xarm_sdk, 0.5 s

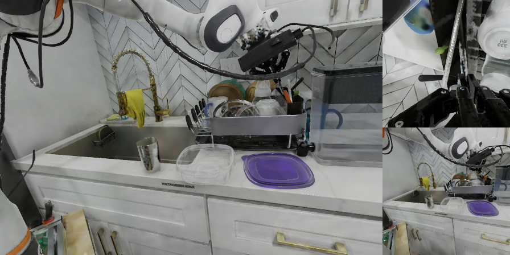R 800 -115 473, 65 -3 -76, -44 80 -41, 9. Camera 184 -480 557, 53 78 -33, 80 -59 -11
arm.set_servo_cartesian([799.9, -115.0, 472.9, -151.7, 30.2, -136.1])
arm.set_gripper_position(86)

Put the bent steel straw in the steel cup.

arm.set_servo_cartesian([754.9, -92.3, 566.2, -150.6, 42.6, -143.3])
arm.set_gripper_position(0)
